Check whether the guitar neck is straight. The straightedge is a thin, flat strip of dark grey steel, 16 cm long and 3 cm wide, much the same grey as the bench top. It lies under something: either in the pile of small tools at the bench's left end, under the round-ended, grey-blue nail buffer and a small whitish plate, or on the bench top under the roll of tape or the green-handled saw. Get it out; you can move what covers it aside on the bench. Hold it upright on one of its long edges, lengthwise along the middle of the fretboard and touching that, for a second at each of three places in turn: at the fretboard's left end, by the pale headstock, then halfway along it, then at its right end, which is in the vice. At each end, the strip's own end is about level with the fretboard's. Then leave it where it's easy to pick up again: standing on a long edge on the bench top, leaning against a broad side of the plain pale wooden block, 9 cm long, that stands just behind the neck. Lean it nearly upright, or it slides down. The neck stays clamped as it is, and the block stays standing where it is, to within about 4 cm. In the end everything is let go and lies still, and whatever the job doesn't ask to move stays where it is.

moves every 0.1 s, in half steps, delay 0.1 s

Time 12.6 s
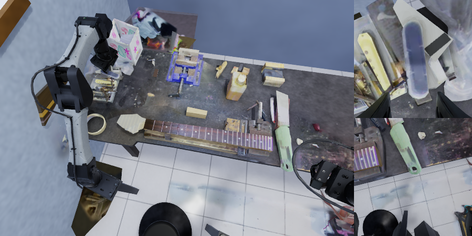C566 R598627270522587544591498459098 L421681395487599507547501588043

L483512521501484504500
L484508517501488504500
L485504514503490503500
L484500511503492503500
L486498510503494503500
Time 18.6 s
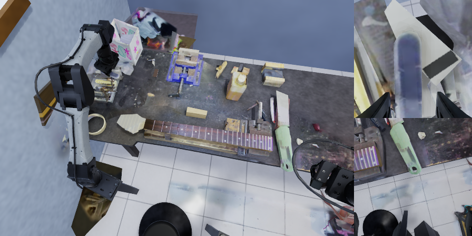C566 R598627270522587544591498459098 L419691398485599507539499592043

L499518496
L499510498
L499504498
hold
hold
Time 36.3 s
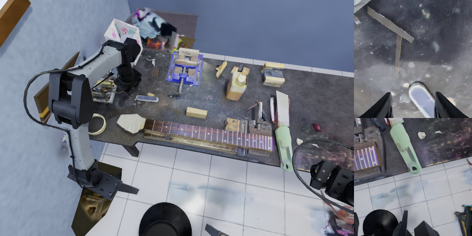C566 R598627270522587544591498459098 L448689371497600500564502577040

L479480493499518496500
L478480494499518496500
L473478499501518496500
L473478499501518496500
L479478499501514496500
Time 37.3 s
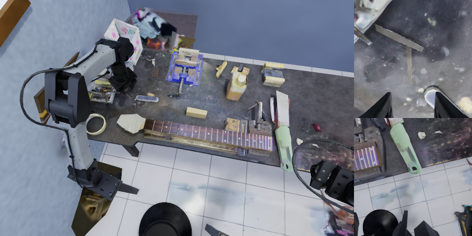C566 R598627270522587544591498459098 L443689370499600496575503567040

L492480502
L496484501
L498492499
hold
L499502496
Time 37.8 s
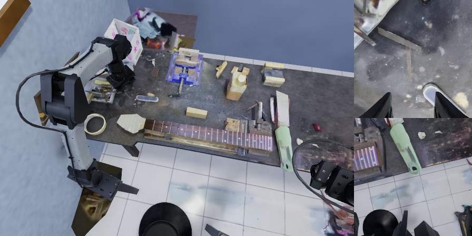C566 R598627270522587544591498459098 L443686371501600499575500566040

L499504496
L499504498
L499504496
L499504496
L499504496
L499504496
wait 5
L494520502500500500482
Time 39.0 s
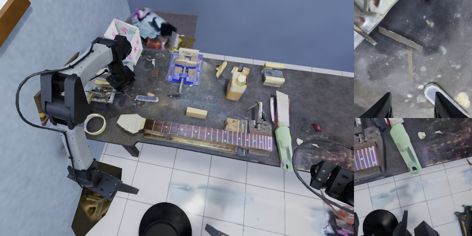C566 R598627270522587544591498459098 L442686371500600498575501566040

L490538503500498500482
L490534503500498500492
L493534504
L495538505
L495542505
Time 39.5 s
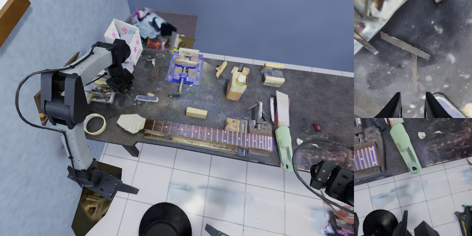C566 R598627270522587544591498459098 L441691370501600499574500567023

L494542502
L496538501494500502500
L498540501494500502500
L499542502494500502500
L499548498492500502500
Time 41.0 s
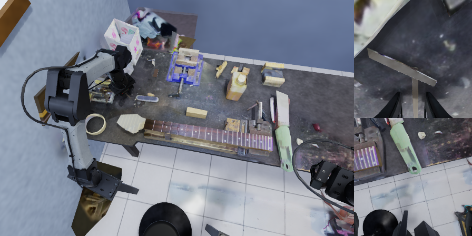C566 R598627270522587544591498459098 L440700371500600498574501568023

hold
hold
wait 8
L501502502500500500478
L500502500500500500478
L497502497499500502495
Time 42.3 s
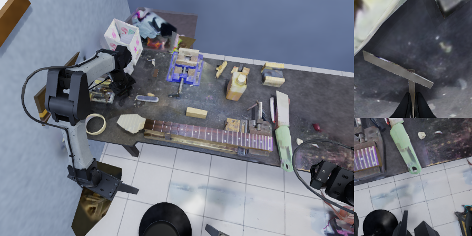C566 R598627270522587544591498459098 L440700372501600499574500567004

L497500497
L497500497
L497500497
L497500497
L497500497
L497500497
L497500497
L497500497
hold
L506492500
L516482504
L525460508
L534438518
L508418531510508497498
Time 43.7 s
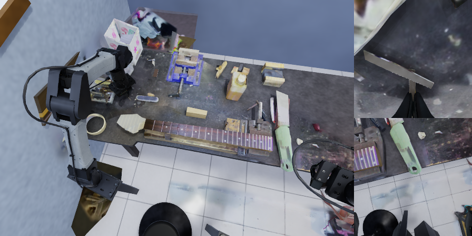C566 R598627270522587544591498459098 L441699370499600494574505567004

L475410538512516497498
L446432539512526497498
L433452543512530497498
L437466536512532497498
L460472529510528497498
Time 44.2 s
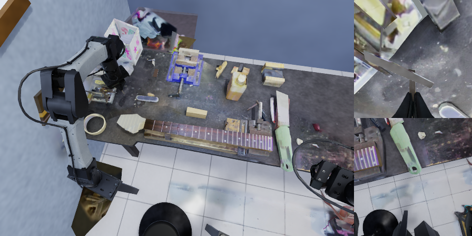C566 R598627270522587544591498459098 L433690374499600494580504560004

L471484524508524498498
L478488525510520497498
L477494523508516498498
L479494520506512498498
L484496519508510498498
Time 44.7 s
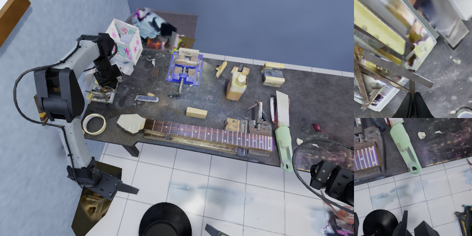C566 R598627270522587544591498459098 L427690375500600494587503549004

L491496521508506498498
L495498518508504500498
L495504514506502498498
L495504512506502498498
L495502505
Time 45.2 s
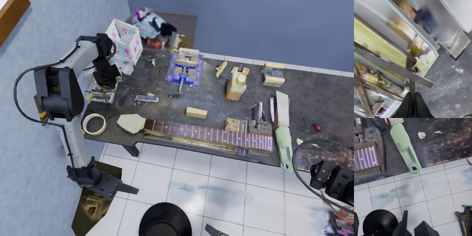C566 R598627270522587544591498459098 L425691377500600496589502546004

L497500505
L497496505
L498496507
L500496506
L500496506
L499496504
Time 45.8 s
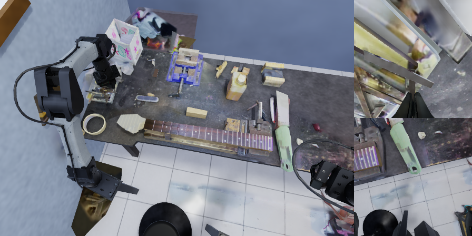C566 R598627270522587544591498459098 L425692377500600496589502546004

L499496502
L501496502
L502496501
L502496499
L502496499
L502496499
L502494501
L502494501
L502494501502500499534
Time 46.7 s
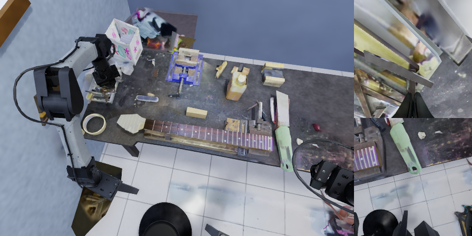C566 R598627270522587544591498459098 L424692378500600497589501546004

L502494501502500499534
L502494501502500499520
L502494501
L502494501
L501496502
L501474504502498501500
L503452503502494501500
L507450517506480507500
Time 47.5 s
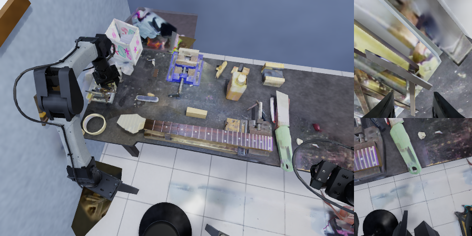C566 R598627270522587544591498459098 L424692377500600496589502546036

L511456532511466511500
L511472534512454515500
L512488530509448518500
L510500528506444521500
L508512529504442522500
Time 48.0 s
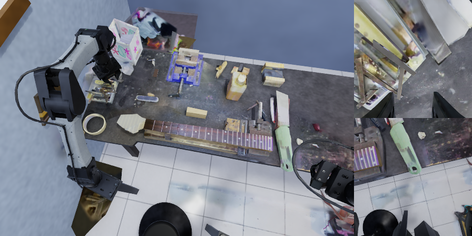C566 R598627270522587544591498459098 L427684381496600502577502564036

L508522531502442522500
L508526529502442522500
L502522524503458520500
L501520520503462518500
L499518519500466516500
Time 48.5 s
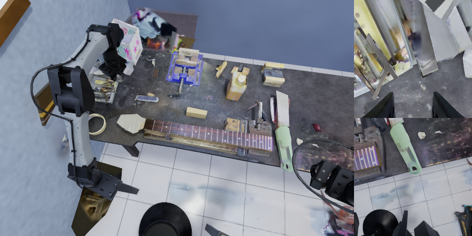C566 R598627270522587544591498459098 L430685386486599501554507584036

L501520520502466516500
L503524518502472516500
L504524515500472516500
L505522517500472516500
L503522518502474514500
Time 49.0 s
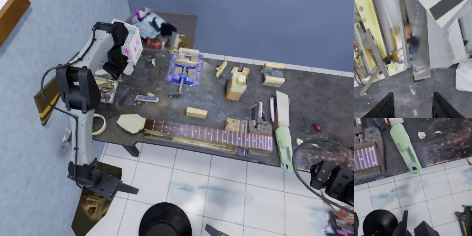C566 R598627270522587544591498459098 L431686389480598499538509592036

L501522512501482512500
L498518507501490510500
L497516503498494509500
L499516502498496509500
L499516502498498509500
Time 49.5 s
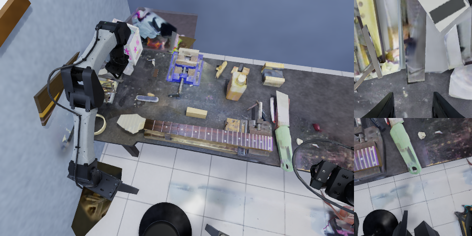C566 R598627270522587544591498459098 L431687391478597499529508595036

L500516500498500507500
L498510501
L498504501
hold
hold
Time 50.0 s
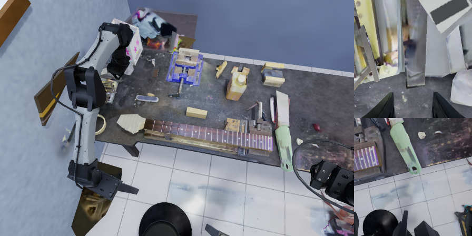C566 R598627270522587544591498459098 L431689391475597498529510595036

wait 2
L504518501
L507534502
L505538496
L504542491494500500500
L503540489494500500500
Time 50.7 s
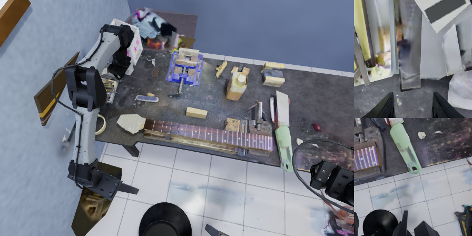C566 R598627270522587544591498459098 L431692392475597499529508595036

L502540491
L503536489494500500500
L501534489
L501532489
L501532489
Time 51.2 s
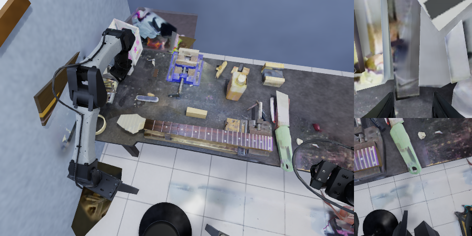C566 R598627270522587544591498459098 L432696392475597499529509595036

L501532489
L501526487
L501522487
L501518489
L501516489
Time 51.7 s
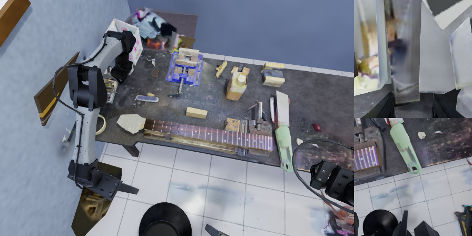C566 R598627270522587544591498459098 L432698392475597498529509595036

L501516489
L501516489
L501514489
L501512487
L501512487
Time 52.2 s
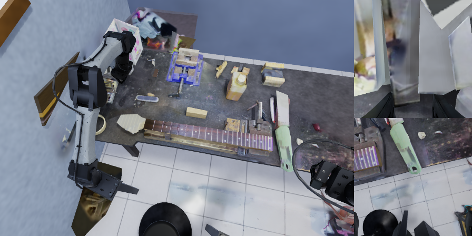C566 R598627270522587544591498459098 L432699392475597499529508595036

L501510489
L501510489
L502510491
L500510492
L500508492
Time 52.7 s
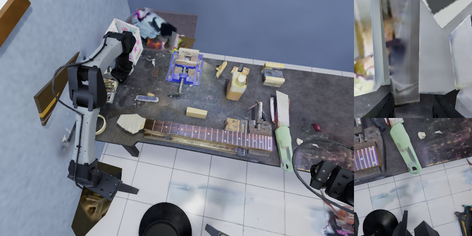C566 R598627270522587544591498459098 L432699393475597500529508595037

L500508492
L500508492
L500508494
L498508494
L498508494
L498508494
L498506494
L499506496
L497508497
L497506497
L497506497
L497506497
L497506497
L497506497
L498506499
L498506499
L496506493499496502494
L494506487499492502494
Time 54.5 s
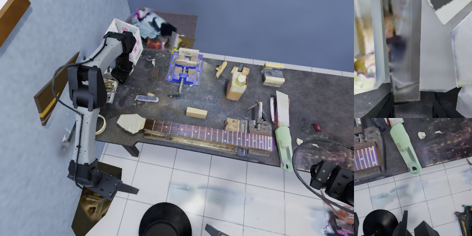C566 R598627270522587544591498459098 L432699392476597499529508595035

L495504491501494502488
L496504495501496502488
L498506501500498500488
L498506501500498500488
L498506501500498500494
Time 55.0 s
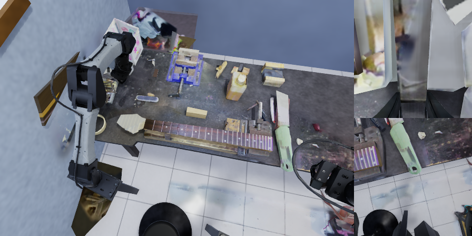C566 R598627270522587544591498459098 L432699391475597498527509596024

L498506501500498500494
L498506501500498500494
L498506501500498500504
L498504501
L498504501
L498504501
L500504500
L500504500
L500504500
L500504500
L508498498
L515494494
L526492491
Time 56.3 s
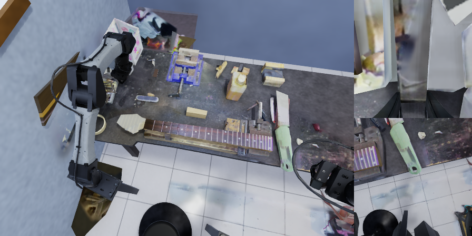C566 R598627270522587544591498459098 L432699391475597498526508596024

L540490487
L555486481
L563486479
L567482480
L568476484503496497500
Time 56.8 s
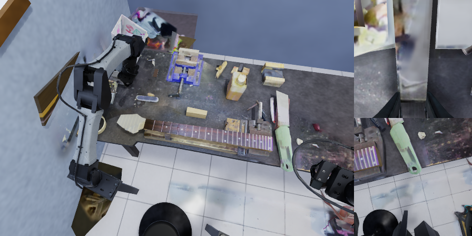C566 R598627270522587544591498459098 L440699386471596496527512595024

L579470487506496490500
L599468490509498487500
L613468490509500481500
L626466491512500476500
L629466494513500472500
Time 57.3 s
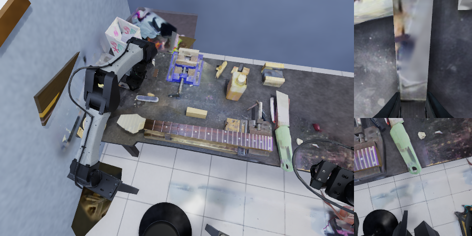C566 R598627270522587544591498459098 L447699381462592492524518595024

L624466497514500469500
L615466502514500467500
L603470507520500466500
L597474513524502465500
L595476514525504464500
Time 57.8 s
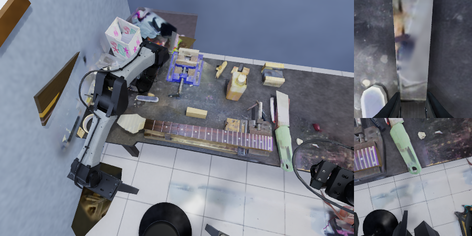C566 R598627270522587544591498459098 L456699377460591494523516596024

L595476516523506463500
L591482513519506462500
L586486512513506463500
L584492512510506462500
L585496514510508462500
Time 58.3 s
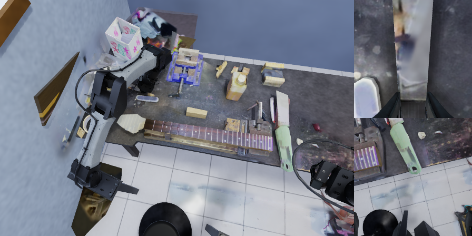C566 R598627270522587544591498459098 L458700378460592503522506597024

L582496513508508462500
L577494508503508466500
L571494503501506466500
L572494505501506466500
L571494503501506466500
L571494503501508466500
L571494503501508466500
L571494503501508466500
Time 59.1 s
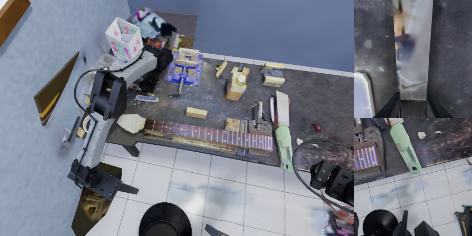C566 R598627270522587544591498459098 L460700379462592507523502597024

L571494503499508467500
L571494503499508467500
L572494505501508466500
L572494505501508466500
L571494503499508467500
L500500500500500500500
hold
L505500503
L512498505502500491500
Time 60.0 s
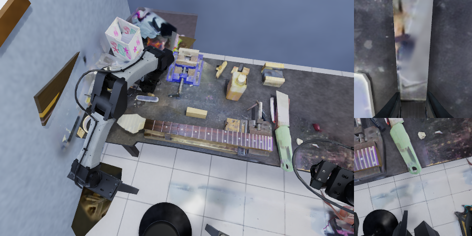C566 R598627270522587544591498459098 L460700379460591509523501597024

L512498505499500490500
L512498505499500488500
L512498507499500488500
L512498505499500488500
L512498505499500488527
L512498505499500488527
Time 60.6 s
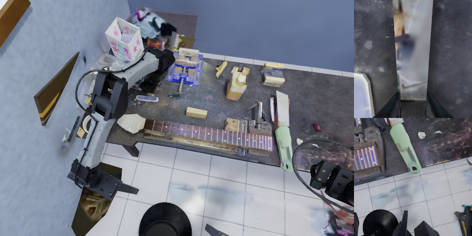C566 R598627270522587544591498459098 L460700379458590509524502597030

L513498511501500487515
L515502519502500485500
L515502519502500485500
L515502519502500485500
L513478519502500483500
L513454519502500483500
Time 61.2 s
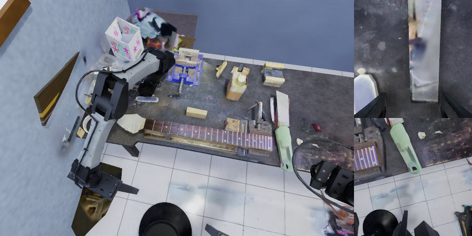C566 R598627270522587544591498459098 L459699377456590506523505597050

L489432530505500474500
L463412539507502465500
L444406544507502459500
L445402550514504459500
L464398551521508461500
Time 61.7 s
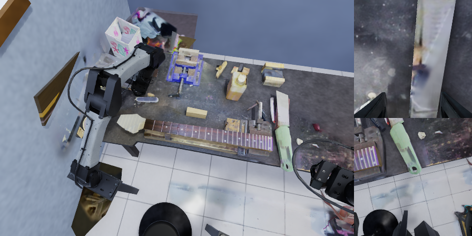C566 R598627270522587544591498459098 L450699377462593496520512597050

L483394550524512465500
L500500500500500500500
L500500500500500500500
L506498509507500504500
L525500510509502502500
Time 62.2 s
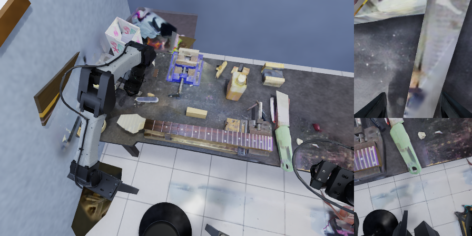C566 R598627270522587544591498459098 L445699376462592493519515597050

L523498510508502500500
L520498511505500495500
L521500509503500487500
L521500509502500485500
L521500509502500485500
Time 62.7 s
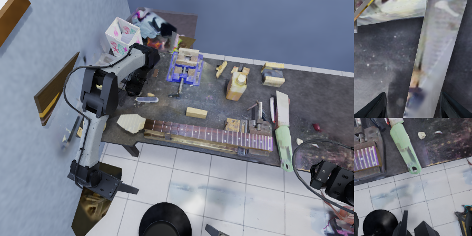C566 R598627270522587544591498459098 L445699376455589496518514597050

L523498510502500483500
L522498511502500483500
L521500509500502484500
L521500509500502484500
L521500509500502484500
L521500509502502483500
L521492509502502483500
L523482508502502483500
L523474510502500483500
L523468508502502483500
L524470512504502482500
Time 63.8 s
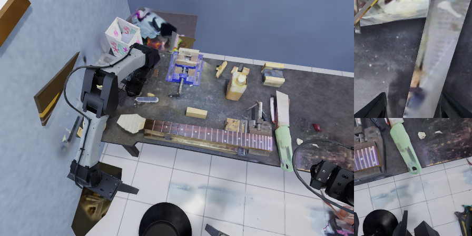C566 R598627270522587544591498459098 L444699375454589494517515597050

L525470516505500482500
L525470516507502481500
L526470518507502481500
L526472518507502481500
L526472518507502481500
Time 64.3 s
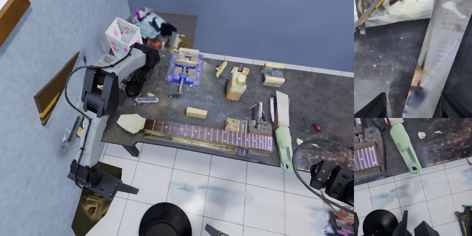C566 R598627270522587544591498459098 L444699375454588493517517597050

L526472518507502481500
L526472518507502481500
L526472518507502481500
L526470518507502481500
L526472518507502481500
L526472518507502481500
L526472518507502481500
L500500500500500500500
hold
L503496503
L508504508502500491500
L508506508501498489500
L510504508501498487500
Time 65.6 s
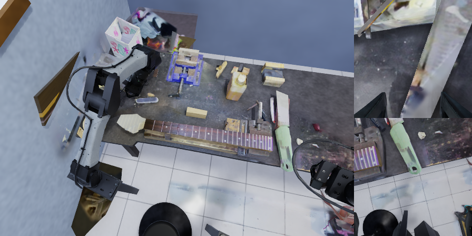C566 R598627270522587544591498459098 L443699374449586493517518597050

L511504509500498485500
L511504509500498485500
L511504509500498485500
L510504508505498482500
L510506508511500478500
L507504504512500476500
L507502504512500474500
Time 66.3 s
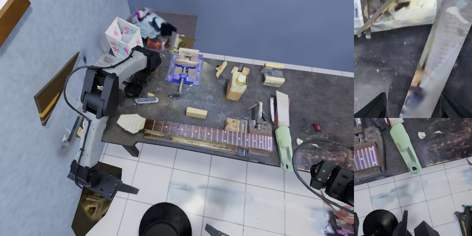C566 R598627270522587544591498459098 L443699374450586498518513597050

L507502504510502475500
L507502504509502473500
L507502504509504473500
L507500504509504473500
L507498504509504471500
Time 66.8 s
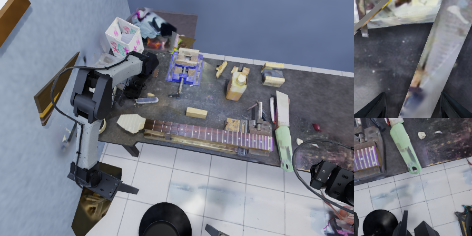C566 R598627270522587544591498459098 L443700374455589508519501598050

L507496504509504471500
L505496505511502470500
L505496503511502472500
L503496503516502469500
L503494503520504468500
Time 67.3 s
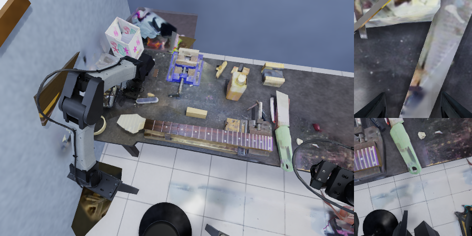C566 R598627270522587544591498459098 L443699373463591519522489597050

L501494502522506465500
L501494502524506467500
L501496502524508467500
L499496502523508469500
L499492504523510469500
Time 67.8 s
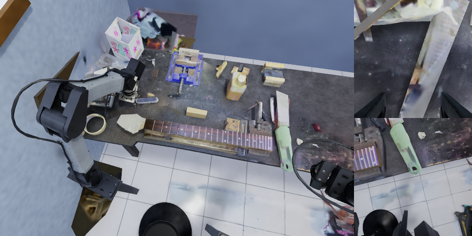C566 R598627270522587544591498459098 L443697373479590539520465592050

L497488505525510470500
L499482504517510479500
L500500500500500500500
L500500500500500500500
L501508504
